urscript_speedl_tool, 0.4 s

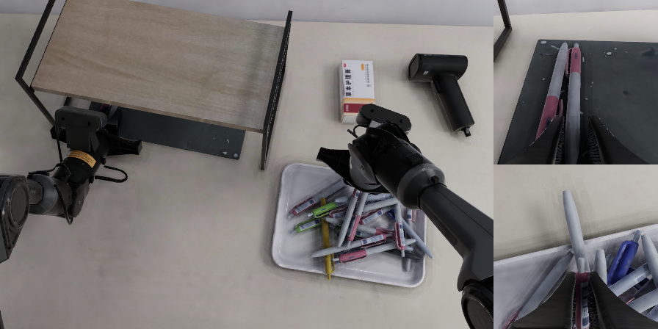R 196 814 298, 9 97 21, 92 0 -39, 9. L -257 861 441, 19 41 89, 98 -1 -21, 18. Camera 877, 0 93 37, 100 0 0

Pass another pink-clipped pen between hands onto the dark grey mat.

speedl(in_tool([0.006, 0.003, -0.065, 0.01, -0.01, 0.03]), a=5) # right
rq_move(255) # right
speedl(in_tool([-0.011, 0.071, -0.208, -0.10, -0.01, 0.03]), a=5) # left
rq_move(187) # left
